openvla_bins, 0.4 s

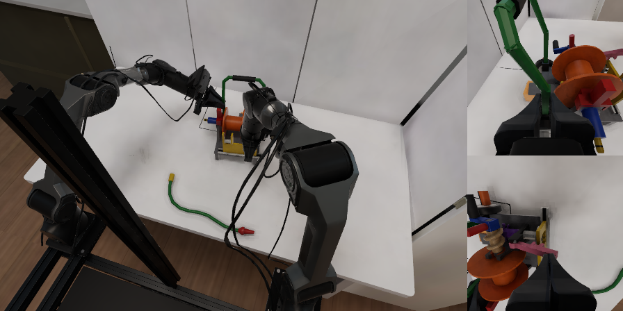R 47 -35 829, -5 38 92, -15 91 -38, 0. L -39 -173 945, 87 39 32, -16 81 -56, 10. Camera 799, 0 -57 -82

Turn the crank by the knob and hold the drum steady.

127 135 134 128 128 128 0 128 128 128 128 128 128 0
